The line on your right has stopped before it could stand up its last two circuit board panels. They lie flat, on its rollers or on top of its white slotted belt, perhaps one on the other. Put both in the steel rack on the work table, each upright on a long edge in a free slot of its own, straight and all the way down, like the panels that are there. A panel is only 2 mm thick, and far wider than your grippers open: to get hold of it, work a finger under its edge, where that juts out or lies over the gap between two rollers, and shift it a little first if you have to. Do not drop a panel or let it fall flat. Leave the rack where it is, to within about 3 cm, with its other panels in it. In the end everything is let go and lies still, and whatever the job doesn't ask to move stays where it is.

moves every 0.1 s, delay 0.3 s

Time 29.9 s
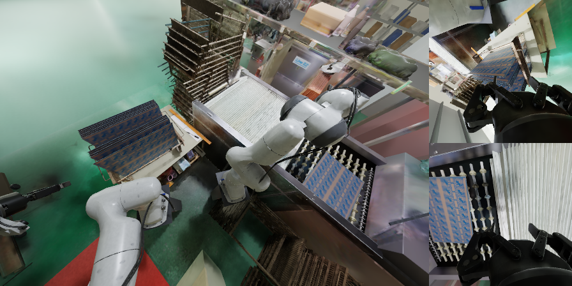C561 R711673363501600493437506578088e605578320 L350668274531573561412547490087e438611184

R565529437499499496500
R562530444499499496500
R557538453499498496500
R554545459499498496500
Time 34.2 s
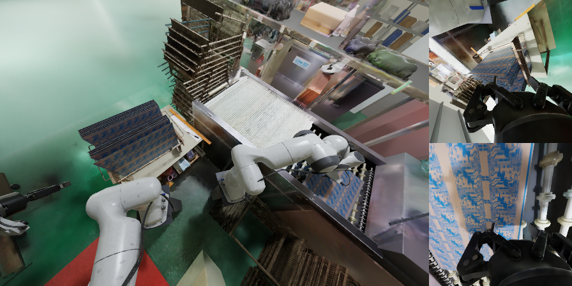C561 R753731314511599497437509577088e639616311 L350668274531573561412547490087e438611184

R503513502
R504513502
R506509499
R508504497
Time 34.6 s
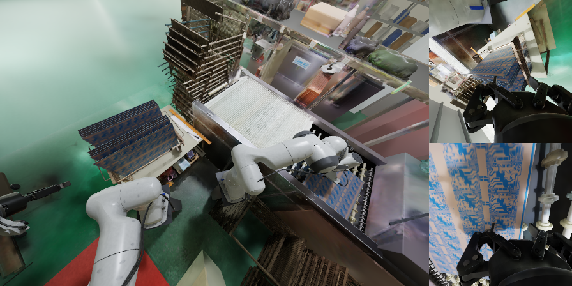C561 R753734314511599497437509577088e639618311 L350668274531573561412547490087e438611184

R510502496
R510503495
R509505495
R509508496
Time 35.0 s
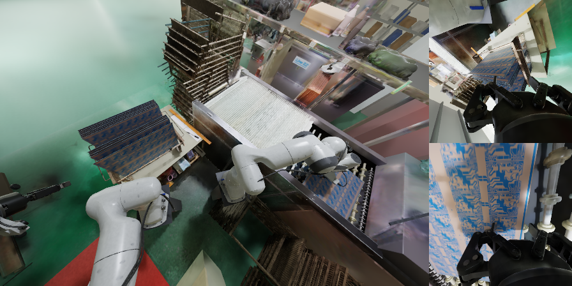C561 R754734313512599497437509577088e639618310 L350668274531573561412547490087e438611184

R508509496
R508509497
R508509495
R509509493
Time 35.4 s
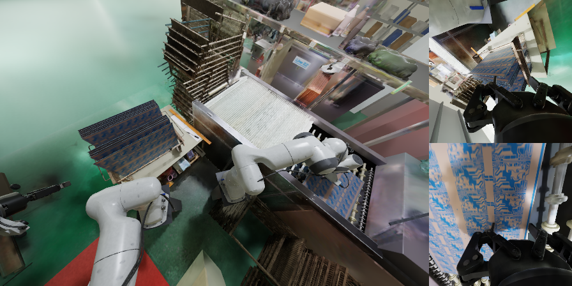C561 R756734311513599498437510577088e640619309 L350668274531573561412547490087e438611184

R510509491
R511509490
R511509488
R511508488
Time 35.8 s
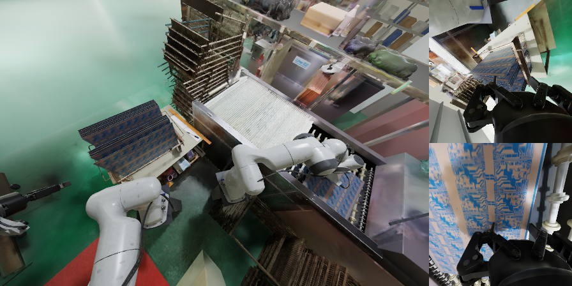C561 R757734311512599499437509577088e641621308 L350668274531573561412547490087e438611184

R510508488
R510507489
R508506491
R506506493
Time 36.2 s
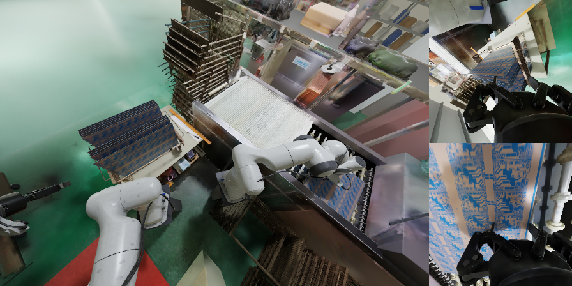C561 R759734309512599499437509578088e641622307 L350668274531573561412547490087e438611184

R504507494
R503507495
R503507496
R503507496
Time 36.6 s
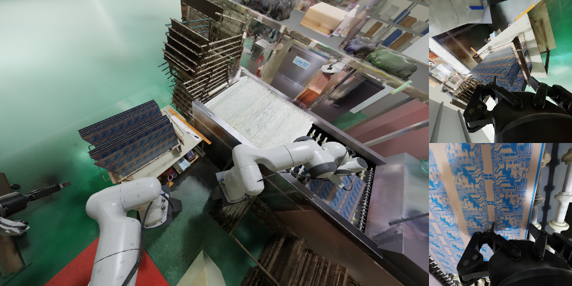C561 R760734308513599499438509578088e642624306 L350668274531573561412547490087e438611184

R502506496
R502505496
R501502498
hold
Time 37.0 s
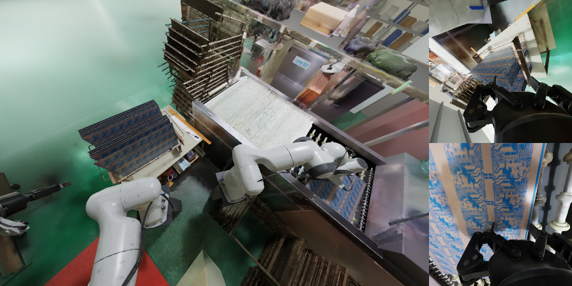C561 R760735307512599499437508577088e642625306 L350668274531573561412547490087e438611184

hold
hold
hold
hold
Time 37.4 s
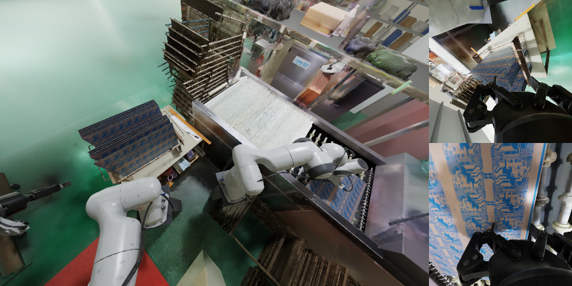C561 R761735307512599499437508577088e642627306 L350668274531573561412547490087e438611184

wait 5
R502500503496501498500
R505499507493501496500
R507497511489501493500
R510494516486501490500
R508492519484501489500
R505490520484501489500
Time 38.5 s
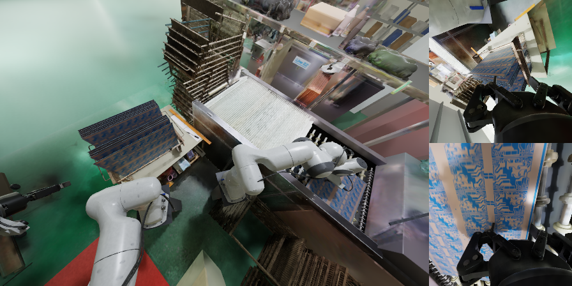C561 R761735307513599495436512576088e642627309 L350668274531573561412547490087e438611184

R502491520484502489491
R500493520484502489491
R499497519485502490483
R500499518486502490491
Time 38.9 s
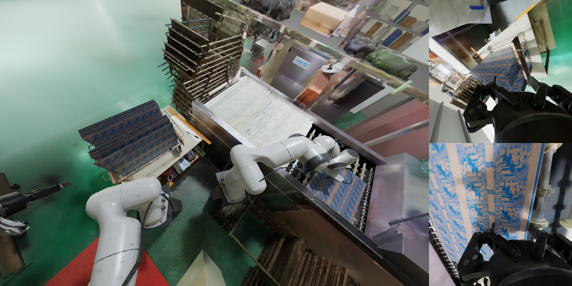C561 R766733313525594478438533571082e640629319 L350668274531573561412547490087e438611184

R497503515489502491484
R496505510491502492491
R495508507494502493483
R496508501495502494491
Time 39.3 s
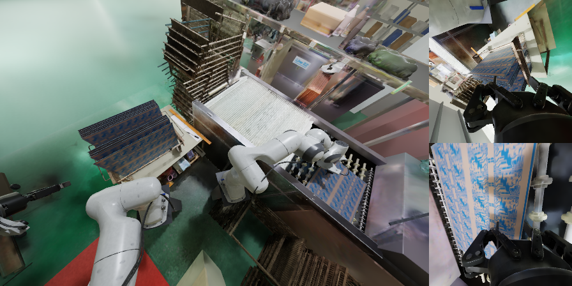C561 R767731316532588465441547565067e637631326 L350668274531573561412547490087e438611184

R496509499496502495489
R497506496497502496500
R498505497499502497500
R499502497500502497500
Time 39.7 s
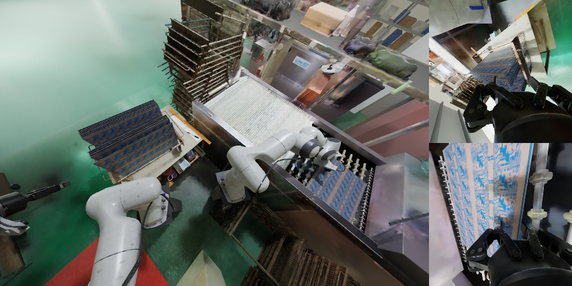C561 R767733318536584458443555562050e636634330 L350668274531573561412547490087e438611184

R499501499501502497500
R499500500501502498500
R499500500501502498500
R499500500501502498500
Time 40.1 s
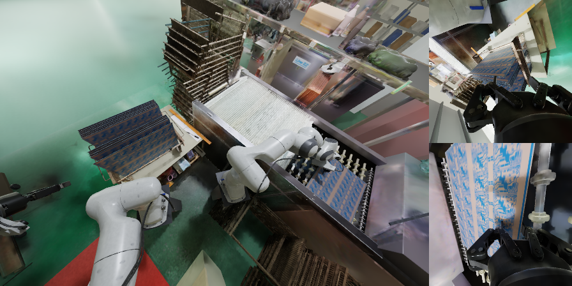C561 R767734317536583457444556561046e635635331 L350668274531573561412547490087e438611184

R498499502501502498460
R497499503501501498460
R496496503501501499460
R496492503501500499460
R497486501501500499461
R498479500501500500461
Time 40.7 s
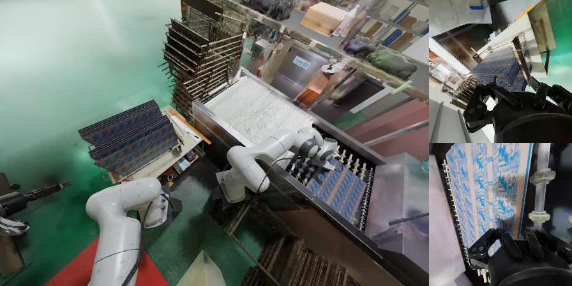C561 R767734317537582456446557561040e635635331 L350668274531573561412547490087e438611184

R500468498
R500458496
R499447494499500499463
R496441493497500498465
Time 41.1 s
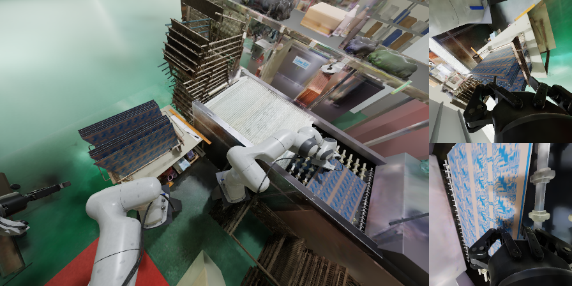C561 R768732317538581456447558561038e635634331 L350668274531573561412547490087e438611184

R493432492494500497469
R491426493493501497473
R495419487494501497476
R498415482495502498481
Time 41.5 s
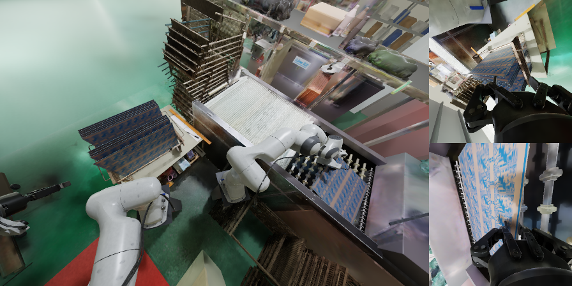C561 R772716316543577453449564558022e633627332 L350668274531573561412547490087e438611184

R503414475497503499485
R507415470499502501488
R512418467501502503490
R519420464502501504492
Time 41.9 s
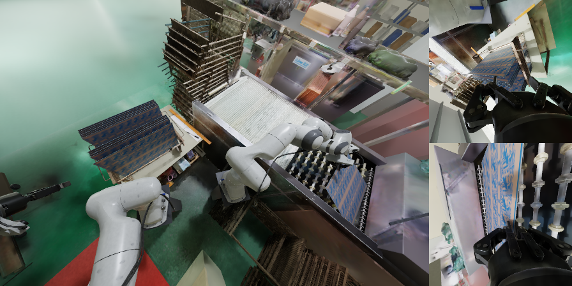C561 R775696312548571448453570554010e631620333 L350668274531573561412547490087e438611184

R513417477506498507494
R505414492509495509495
R485413519514492513500
R469408541516489514500
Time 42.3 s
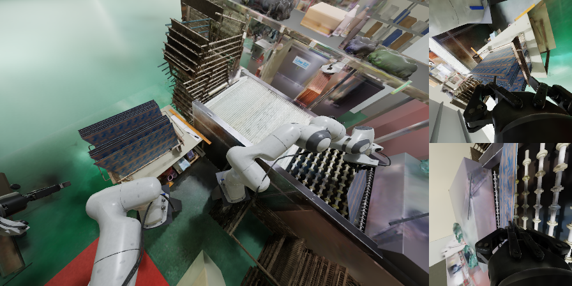C561 R781671300546571447453570553003e632612325 L350668274531573561412547490087e438611184

R451411557517490515500
R440413562516492515497
R431421562515494515497
R426429561515496515497
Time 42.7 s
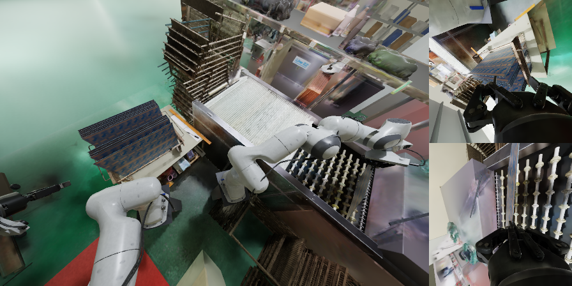C561 R774649309539583460442556559003e630604320 L350668274531573561412547490087e438611184

R423438561515496514497
R420443561515497514497
R418449562514497513497
R414452562514498512497
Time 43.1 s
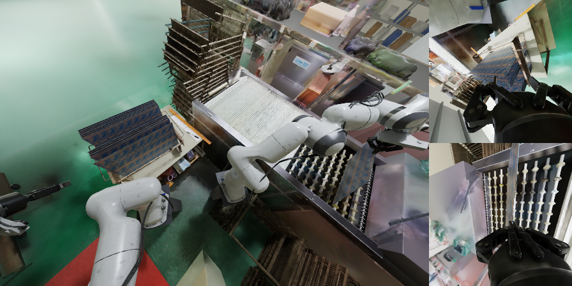C561 R757632325529591471434541564003e623594321 L350668274531573561412547490087e438611184

R411457562513499511497
R407462561513499511497
R403466559512499511497
R401468558512499511497
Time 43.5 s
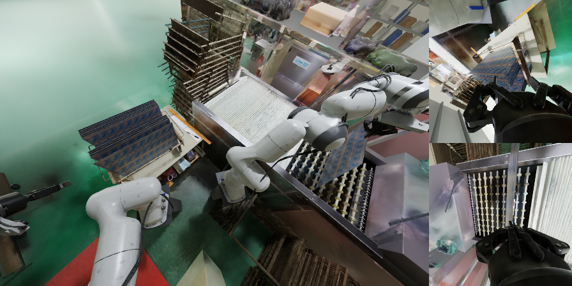C561 R733619347517597482429525566003e612584322 L350668274531573561412547490087e438611184

R398470556511499510497
R397472553510499509497
R395475550509500508497
R393478546508500507497
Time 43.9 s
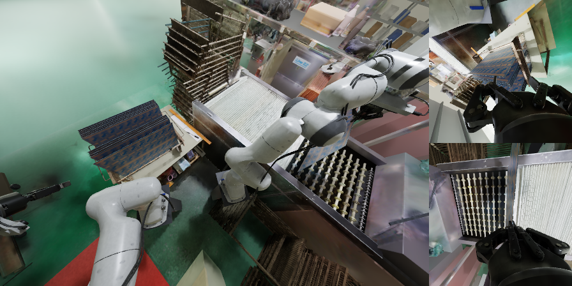C561 R712612364509599490428514568003e602577322 L350668274531573561412547490087e438611184

R391483540505501505497
R389486536504501504497
R388490533503502503497
R389492532502502502497
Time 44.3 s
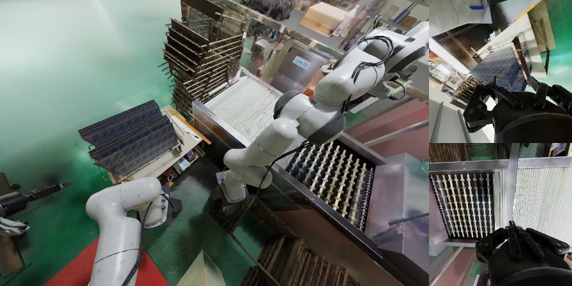C561 R685607382503600497428504570003e589569318 L350668274531573561412547490087e438611184

R391493530
R393493530502502500497
R395493530502502500497
R398493530502502499497
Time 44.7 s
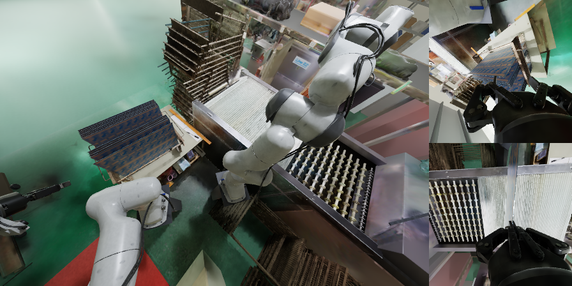C561 R651605397500600498431502572003e578564311 L350668274531573561412547490087e438611184

R400493531502502499497
R401493531502503499497
R400492527503503499497
R399492522503503499497
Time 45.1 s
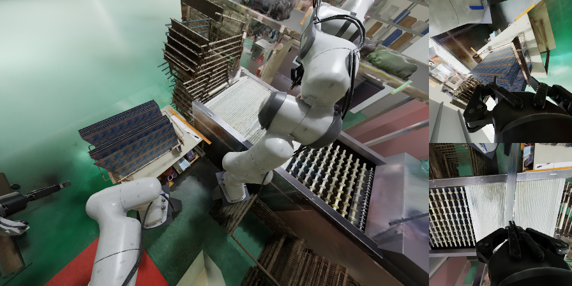C561 R625605409499600498432501574003e572562308 L350668274531573561412547490087e438611184

R396492510503502500497
R394493499503502500497
R394494482503501501497
R396495468503501501497
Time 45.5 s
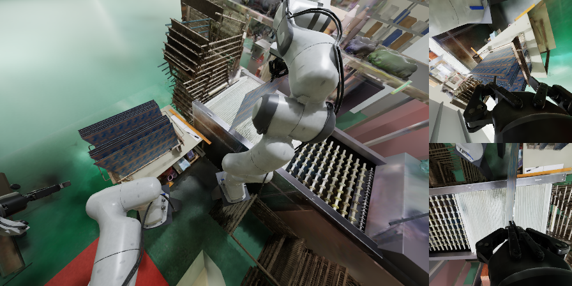C561 R595605419501600497435502576003e567562307 L350668274531573561412547490087e438611184

R399496454504501501497
R403497445504500501497
R406498439504500500497e491500435
R408500436504500500497e494503438
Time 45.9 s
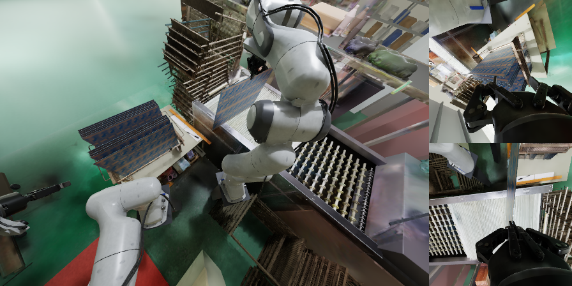C561 R561606414500600497436502577003e562561300 L350668274531573561412547490087e438611184

R408501436503500501497
R409502437503500501497
R410503439503500501497
R411503441503501501497
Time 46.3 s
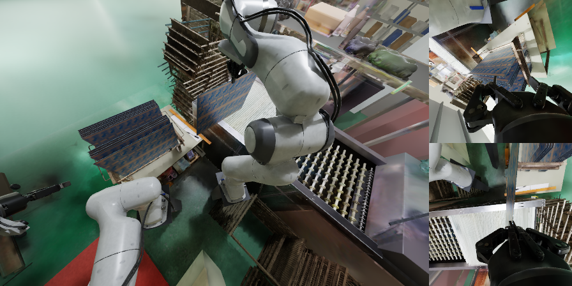C561 R536606401501600498436503576003e559561289 L350668274531573561412547490087e438611184

R411502442503501501497
R412502443503501502497
R412502444503500502497
R412502445
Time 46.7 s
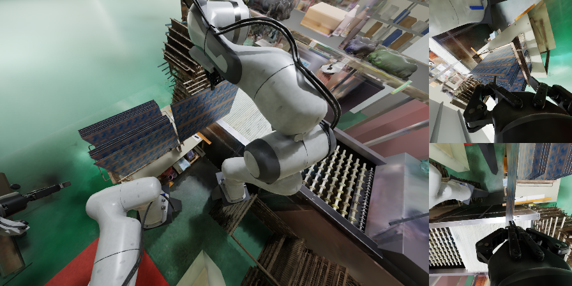C561 R507608385502600498436503576003e557562281 L350668274531573561412547490087e438611184

R412503446
R410503447501501501497
R407503449
R405504451498500501497
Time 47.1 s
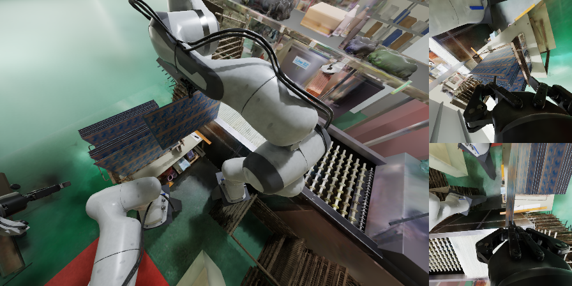C561 R481611369502600500436501576003e555562279 L350668274531573561412547490087e438611184

R404505454
R405505457
R410505461
R414504463497500501497
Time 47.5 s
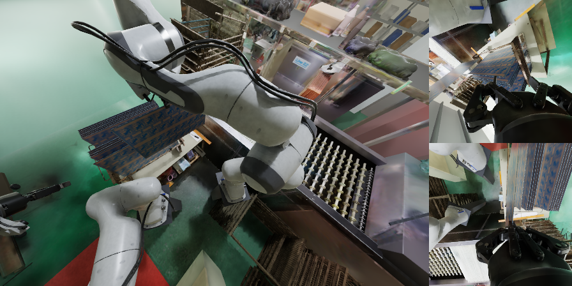C561 R454615353502600501436501577003e550563286 L350668274531573561412547490087e438611184

R423503467495500501497
R429502470495500501497
R441500473494500501497
R452498475495500500497
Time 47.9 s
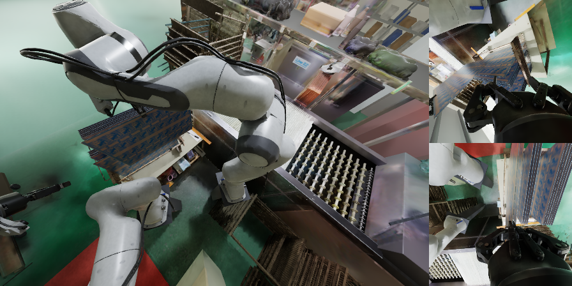C561 R430619342503600503436500577003e542565303 L350668274531573561412547490087e438611184

R465494478496500499497
R475491481497499499497
R487487486
R495485489
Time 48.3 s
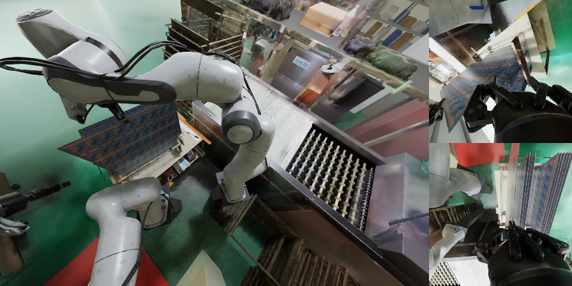C561 R414624336502600499437502577003e531572318 L350668274531573561412547490087e438611184

R501484492
R503484492
R504485491
R503488491
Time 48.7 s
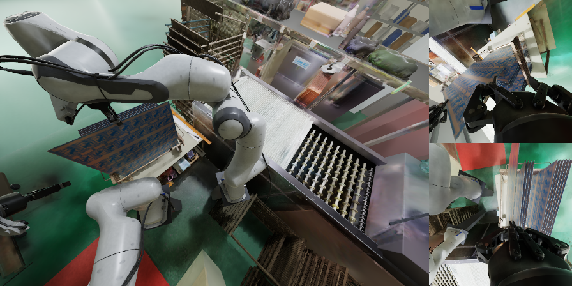C561 R410624335502600496437504577003e525576321 L350668274531573561412547490087e438611184

R502492494
R502497498
R503499501
R503501503
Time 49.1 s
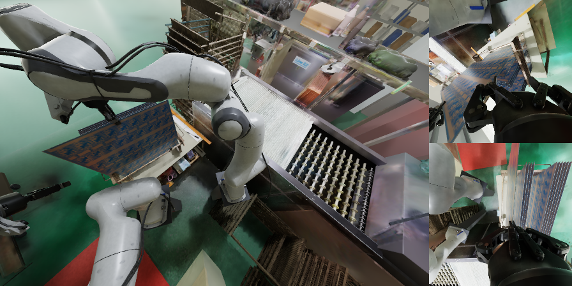C561 R410621332502600496436505576003e524576321 L350668274531573561412547490087e438611184

R503501502
R502500501
R502500500
R502501500
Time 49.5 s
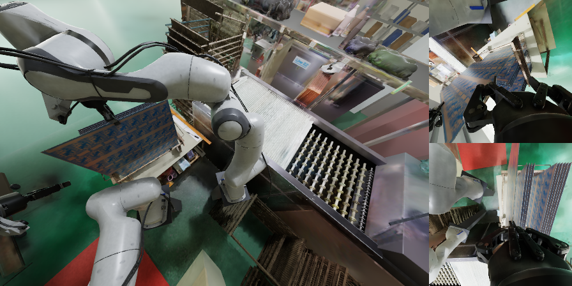C561 R410620333503600496436504577003e524576320 L350668274531573561412547490087e438611184

R502501500
R502502500
R501502500
R501502500
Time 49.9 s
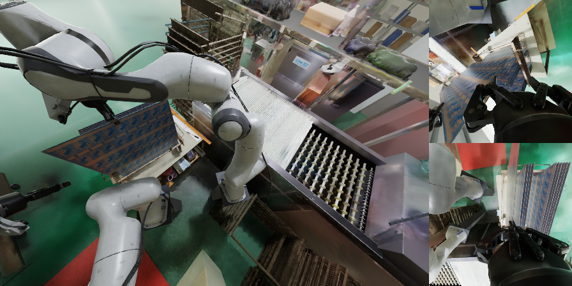C561 R410620333502600497436504577003e525575320 L350668274531573561412547490087e438611184

hold
hold
hold
hold
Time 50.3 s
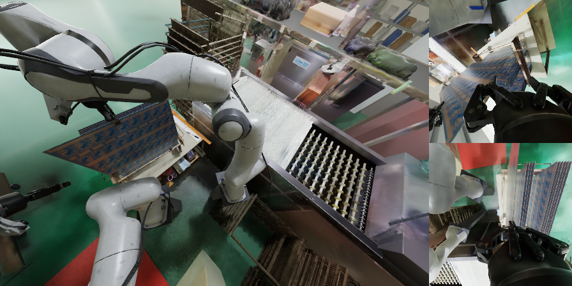C561 R411621333503600497436504577003e525575320 L350668274531573561412547490087e438611184

R498499499
R498500499
R498504501
R497508503
R497510504
R497511504
R497511503
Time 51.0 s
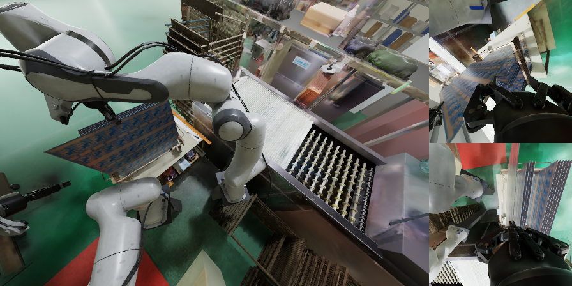C561 R411621333503600497436504577003e525575320 L350668274531573561412547490087e438611184

R497511501
R497511500
R498511499
R498510499
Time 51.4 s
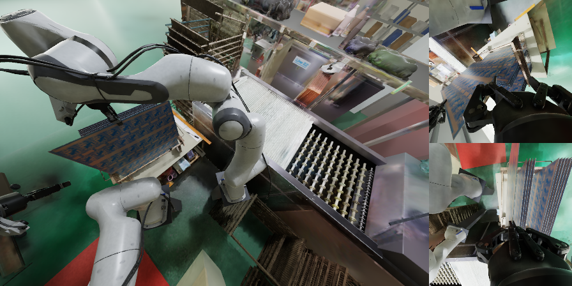C561 R411625334503600497436504577003e525575321 L350668274531573561412547490087e438611184

R498509499
R499507499
R499505499
R499503499
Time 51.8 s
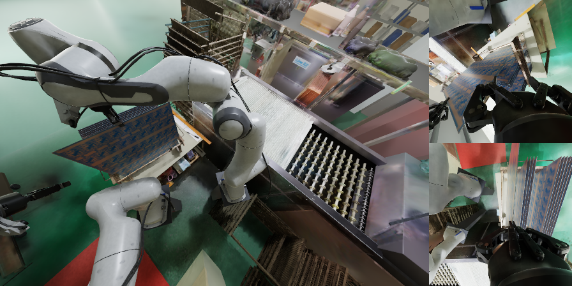C561 R410628335504600497436504577003e526575321 L350668274531573561412547490087e438611184

R499501498
R498500498
R498499498
R498499499
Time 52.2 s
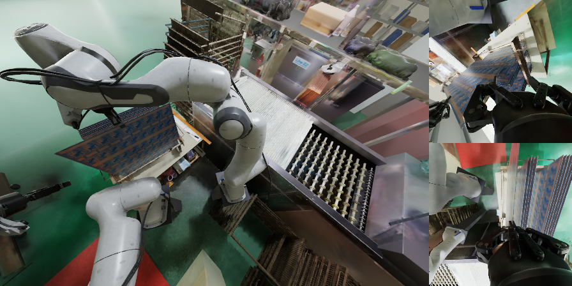C561 R411629335504600497436504577003e526575321 L350668274531573561412547490087e438611184

R498499499
R498499499
hold
hold
hold
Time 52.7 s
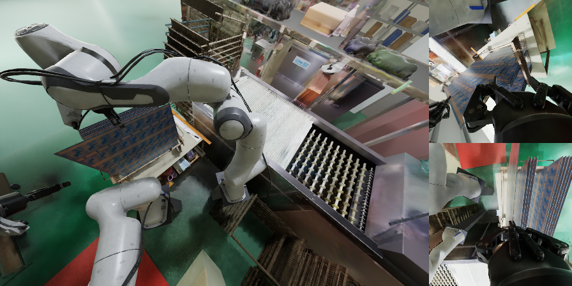C561 R410629334503600497436504577003e526575321 L350668274531573561412547490087e438611184

hold
R500505500
R500510500
R500512500
R501512500
R501508500
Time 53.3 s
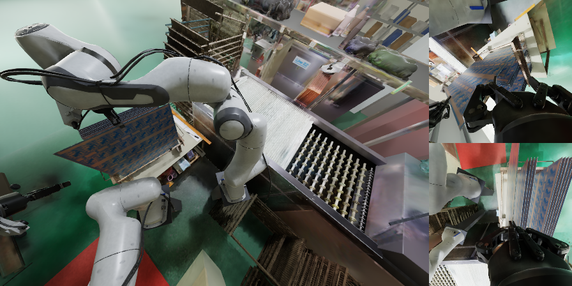C561 R410630334502600497436504577003e527575321 L350668274531573561412547490087e438611184

R501504500
hold
hold
hold
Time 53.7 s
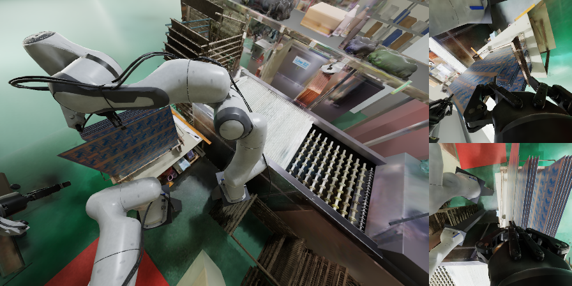C561 R410633334503600497436504577003e527575321 L350668274531573561412547490087e438611184

hold
hold
hold
hold
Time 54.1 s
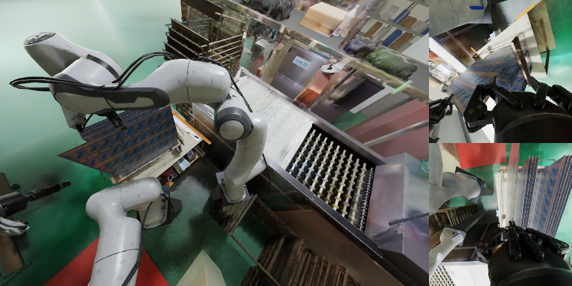C561 R410633334503600497436504577003e527574321 L350668274531573561412547490087e438611184

R500507499
R500514499
R500523499
R500529499
R501537499
R501541499
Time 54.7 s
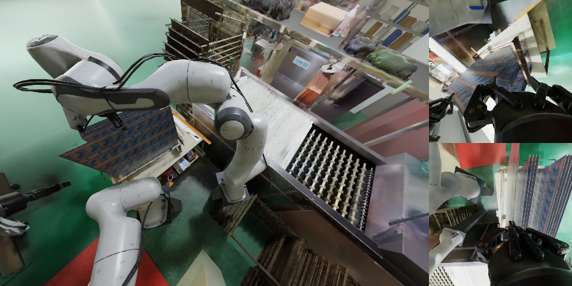C561 R410637334502600497436504577003e527574321 L350668274531573561412547490087e438611184

R501546499
R500548499
R500550498
R499550498
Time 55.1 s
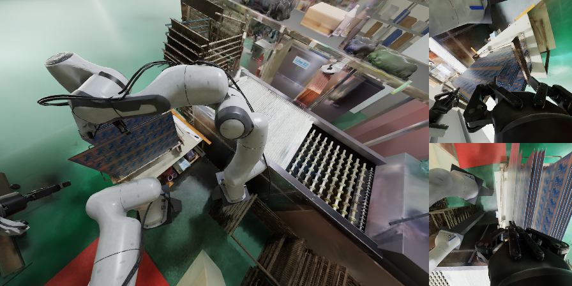C561 R410647334502600497436504576003e528574322 L350668274531573561412547490087e438611184

R497550498
R496549498
R495544498
R494539497
